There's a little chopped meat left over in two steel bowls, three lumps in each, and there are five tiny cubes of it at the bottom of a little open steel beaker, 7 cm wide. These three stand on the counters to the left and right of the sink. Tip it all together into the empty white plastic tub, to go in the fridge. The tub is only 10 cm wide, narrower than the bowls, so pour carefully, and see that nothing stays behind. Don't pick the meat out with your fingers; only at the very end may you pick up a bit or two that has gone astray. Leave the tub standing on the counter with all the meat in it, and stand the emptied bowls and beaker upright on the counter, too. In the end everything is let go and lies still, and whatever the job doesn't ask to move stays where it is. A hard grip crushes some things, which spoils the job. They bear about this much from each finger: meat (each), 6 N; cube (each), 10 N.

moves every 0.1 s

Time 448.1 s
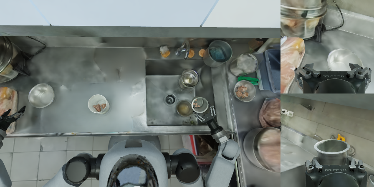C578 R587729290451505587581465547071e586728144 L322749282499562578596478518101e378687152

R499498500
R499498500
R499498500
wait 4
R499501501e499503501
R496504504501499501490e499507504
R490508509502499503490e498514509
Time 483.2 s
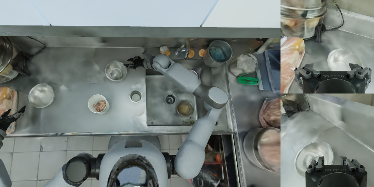C578 R482765362427563527550521584054e601700283 L322749282499562578596478518101e378687152

R524460490501500500540e525468488
R518465493501499501539e519467491
R510484495501499500527
R504495498500500500515
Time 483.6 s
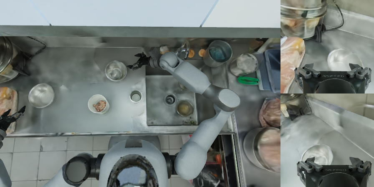C578 R488754360427562528549520585100e608691279 L322749282499562578596478518101e378687152

R499501497
hold
hold
hold
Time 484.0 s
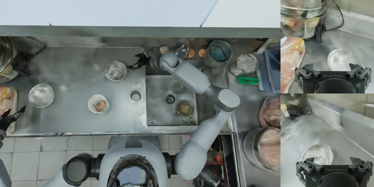C578 R488754360427562528549521584102e608691279 L322749282499562578596478518101e378687152

hold
hold
hold
hold
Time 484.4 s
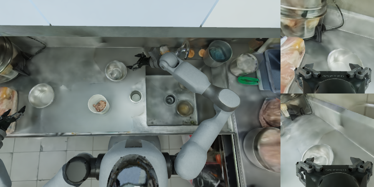C578 R488754359427562527549521584102e608691279 L322749282499562578596478518101e378687152

hold
hold
hold
hold
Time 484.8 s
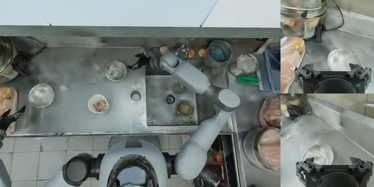C578 R488754359427562527549521584102e608691279 L322749282499562578596478518101e378687152

done
